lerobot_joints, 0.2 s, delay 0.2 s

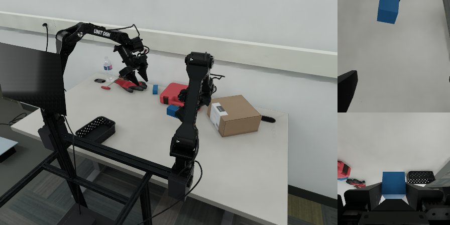R joints 7 120 59 -18 -45 -73, 341 -158 189, 5 72 -70, -100 9 2, 40. L joints -23 121 96 -59 39 61, 349 54 313, -16 -62 -77, -98 0 20, 79. Camera -496 -500 844, 73 35 -59, 43 -90 0
{"right_j1.pos": 6.6, "right_j2.pos": 119.5, "right_j3.pos": 58.6, "right_j4.pos": -18.2, "right_j5.pos": -44.8, "right_j6.pos": -73.3, "right_grip.pos": 50, "left_j1.pos": -23.2, "left_j2.pos": 121.4, "left_j3.pos": 96.1, "left_j4.pos": -58.8, "left_j5.pos": 38.6, "left_j6.pos": 60.6, "left_grip.pos": 98}

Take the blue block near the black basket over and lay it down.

{"right_j1.pos": -3.8, "right_j2.pos": 122.0, "right_j3.pos": 57.9, "right_j4.pos": -22.9, "right_j5.pos": -45.6, "right_j6.pos": -84.8, "right_grip.pos": 30, "left_j1.pos": -22.9, "left_j2.pos": 121.1, "left_j3.pos": 96.2, "left_j4.pos": -59.4, "left_j5.pos": 38.6, "left_j6.pos": 61.1, "left_grip.pos": 100}
